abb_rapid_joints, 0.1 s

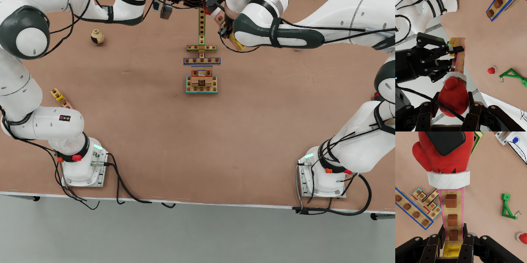R joints 60 0 -11 -116 -14 127 9, 427 -93 323, 29 3 -96, 71 -67 20, 32. L joints -1 13 -37 -110 -80 131 -128, 493 -9 394, -7 -94 -33, 50 25 -83, 50. Camera -307 -3 1138, 36 2 -93, 5 -100 -1
T_ROB_R: MoveAbsJ [60.1,-0.3,-11.4,-116.0,-13.9,127.0,8.7], vmax, fine, tool0;
T_ROB_R: g_MoveTo 31.5;
T_ROB_L: MoveAbsJ [-0.8,13.1,-36.9,-110.0,-80.1,130.7,-128.2], vmax, fine, tool0;
T_ROB_L: g_MoveTo 49.8;

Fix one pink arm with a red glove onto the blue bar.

T_ROB_R: g_MoveTo 0.0;
T_ROB_L: MoveAbsJ [-0.8,12.9,-37.2,-110.4,-80.4,132.0,-127.1], vmax, fine, tool0;
T_ROB_L: g_MoveTo 9.0;
